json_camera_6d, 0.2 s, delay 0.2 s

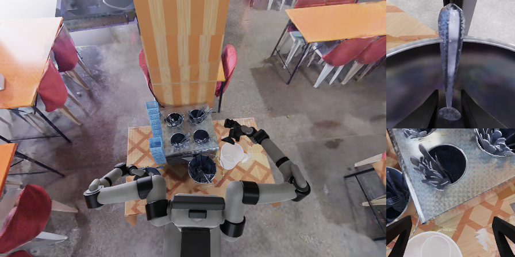R 187 29 1213, -69 15 71, 26 -86 44, 89. L -241 373 1255, 49 81 34, -72 59 -36, 24. Camera 1398, 2 -50 -87
{"right": {"position": [0.187, 0.029, 1.213], "rotation": [-0.670, -0.489, -0.558, 0.264, -0.860, 0.437], "gripper": 0.089}, "left": {"position": [-0.241, 0.373, 1.255], "rotation": [0.490, 0.071, -0.869, -0.724, 0.589, -0.361], "gripper": 0.024}}

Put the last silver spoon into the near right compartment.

{"right": {"position": [0.187, 0.029, 1.213], "rotation": [-0.670, -0.489, -0.558, 0.263, -0.860, 0.438], "gripper": 0.090}, "left": {"position": [-0.249, 0.345, 1.223], "rotation": [0.488, 0.067, -0.870, -0.724, 0.588, -0.361], "gripper": 0.026}}
